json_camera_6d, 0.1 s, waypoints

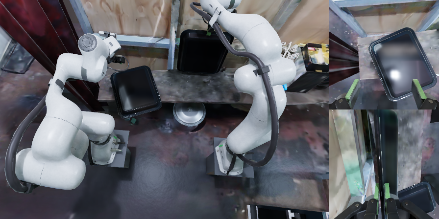R 259 -452 1115, -2 44 90, -10 89 -44, 7. L -281 -262 1035, -1 -5 100, 99 10 1, 86. Camera 1220, 2 -41 -91
{"right": {"position": [0.259, -0.452, 1.115], "rotation": [0.995, 0.095, -0.026, -0.097, 0.891, -0.443], "gripper": 0.007}, "left": {"position": [-0.281, -0.262, 1.035], "rotation": [0.101, -0.993, -0.054, 0.995, 0.100, 0.012], "gripper": 0.086}}

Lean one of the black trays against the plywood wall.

{"right": {"position": [0.259, -0.452, 1.116], "rotation": [0.995, 0.096, -0.025, -0.097, 0.890, -0.445], "gripper": 0.019}, "left": {"position": [-0.281, -0.262, 1.035], "rotation": [0.101, -0.993, -0.054, 0.995, 0.100, 0.012], "gripper": 0.086}}
